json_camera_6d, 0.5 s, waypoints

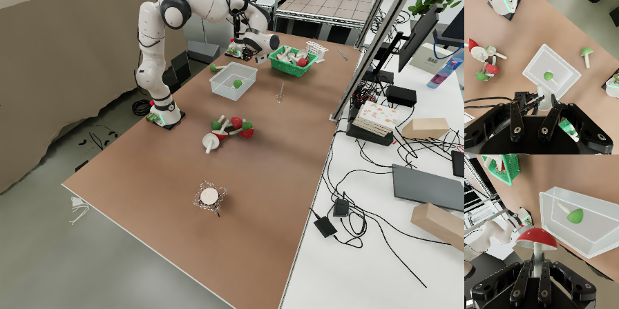R 79 -678 1219, -38 -34 86, -40 90 18, 19. L 28 -738 1132, 4 61 79, -10 -78 61, 65. Camera 874, -2 -59 -80
{"right": {"position": [0.079, -0.678, 1.219], "rotation": [0.831, 0.278, 0.482, -0.404, 0.897, 0.179], "gripper": 0.019}, "left": {"position": [0.028, -0.738, 1.132], "rotation": [-0.994, 0.105, -0.033, -0.103, -0.785, 0.611], "gripper": 0.065}}

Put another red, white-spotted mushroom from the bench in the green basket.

{"right": {"position": [0.079, -0.679, 1.216], "rotation": [0.832, 0.277, 0.481, -0.403, 0.898, 0.180], "gripper": 0.000}, "left": {"position": [0.028, -0.738, 1.132], "rotation": [-0.994, 0.104, -0.034, -0.103, -0.784, 0.613], "gripper": 0.065}}
